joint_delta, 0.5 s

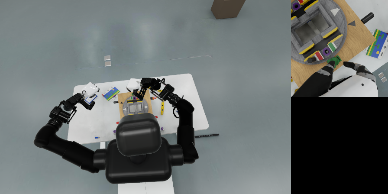R joints 82 -9 26 58 -119 30 25, 484 36 181, -3 20 -98, 52 84 15, 17, tips -3 145 197, -3 166 211, -19 118 166, -41 123 160, -62 131 156. L joints -101 64 31 -81 100 12 -16, 501 300 179, 32 -11 -94, 68 -67 31, 25, tips 13 120 201, 14 165 216, 27 115 170, 49 119 164, 70 124 158. Camera -108 -35 1151, 49 -3 -87, -8 -100 -1

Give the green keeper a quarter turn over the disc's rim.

R481492494512496486493498t500500500i500500500m500500500 L500500500500500500500505t500501500i500499500r500500500
